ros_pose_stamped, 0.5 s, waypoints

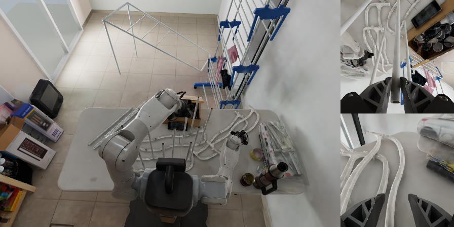R 518 -553 75, 62 -56 -55, -67 -74 0, 36. L 413 -78 521, 39 -43 -82, 74 67 0, 12. Camera -193 -2 1379, 56 2 -83, 6 -100 1
right_pose: {position: {x: 0.5176, y: -0.5530, z: 0.0754}, orientation: {x: 0.822, y: -0.315, z: 0.443, w: 0.171}}
right_gripper: {position: 0.0357}
left_pose: {position: {x: 0.4132, y: -0.0782, z: 0.5210}, orientation: {x: 0.384, y: 0.872, z: -0.125, w: 0.277}}
left_gripper: {position: 0.0115}

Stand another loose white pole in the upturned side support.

right_pose: {position: {x: 0.5176, y: -0.5529, z: 0.0752}, orientation: {x: 0.821, y: -0.316, z: 0.443, w: 0.172}}
right_gripper: {position: 0.0359}
left_pose: {position: {x: 0.4226, y: -0.0802, z: 0.5172}, orientation: {x: 0.383, y: 0.872, z: -0.124, w: 0.278}}
left_gripper: {position: 0.0000}
